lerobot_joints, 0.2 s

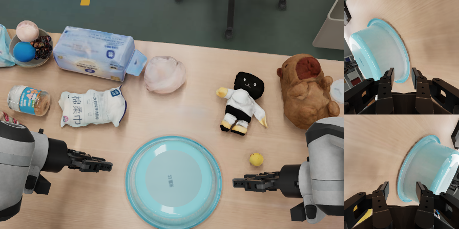R joints 7 5 -10 -164 73 128 40, 272 -132 62, -6 75 -66, -37 60 71, 47. L joints 16 -2 10 -169 -60 126 -130, 249 223 77, 8 -75 -66, 26 65 -71, 32. Camera 142 27 1020, 27 5 -96, 18 -98 0
{"right_j1.pos": 6.8, "right_j2.pos": 4.8, "right_j3.pos": -10.2, "right_j4.pos": -164.3, "right_j5.pos": 73.1, "right_j6.pos": 128.2, "right_j7.pos": 39.9, "right_grip.pos": 55, "left_j1.pos": 16.2, "left_j2.pos": -1.5, "left_j3.pos": 10.4, "left_j4.pos": -169.1, "left_j5.pos": -60.4, "left_j6.pos": 126.1, "left_j7.pos": -130.5, "left_grip.pos": 37}

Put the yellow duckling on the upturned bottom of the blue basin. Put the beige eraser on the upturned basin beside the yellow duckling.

{"right_j1.pos": 8.0, "right_j2.pos": 0.3, "right_j3.pos": -9.3, "right_j4.pos": -165.1, "right_j5.pos": 70.0, "right_j6.pos": 131.6, "right_j7.pos": 37.5, "right_grip.pos": 55, "left_j1.pos": 16.4, "left_j2.pos": -5.9, "left_j3.pos": 10.7, "left_j4.pos": -169.5, "left_j5.pos": -55.0, "left_j6.pos": 127.5, "left_j7.pos": -127.4, "left_grip.pos": 37}
